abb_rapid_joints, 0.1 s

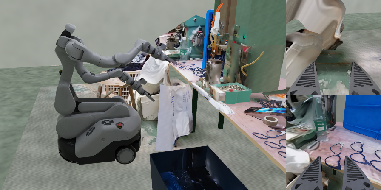R joints -6 4 -42 -63 56 -52 -33, 657 151 740, 81 32 -50, 37 -93 1, 80. L joints 68 0 0 -102 1 55 1, 497 236 389, 75 2 -66, 1 -100 -2, 119. Base. Camera -2 -1976 1246, 17 92 -34, 98 -18 0
T_ROB_R: MoveAbsJ [-5.9,4.5,-41.7,-63.4,56.4,-52.0,-33.2], vmax, fine, tool0;
T_ROB_R: g_MoveTo 80.0;
T_ROB_L: MoveAbsJ [68.1,0.1,0.1,-101.8,0.6,54.8,0.5], vmax, fine, tool0;
T_ROB_L: g_MoveTo 119.0;
Set_base [0.0,0.0,0.0];

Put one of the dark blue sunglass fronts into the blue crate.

T_ROB_R: MoveAbsJ [-6.0,4.5,-42.0,-63.1,56.4,-51.5,-32.9], vmax, fine, tool0;
T_ROB_R: g_MoveTo 81.2;
T_ROB_L: g_MoveTo 118.8;
Set_base [-0.1,0.0,0.0];
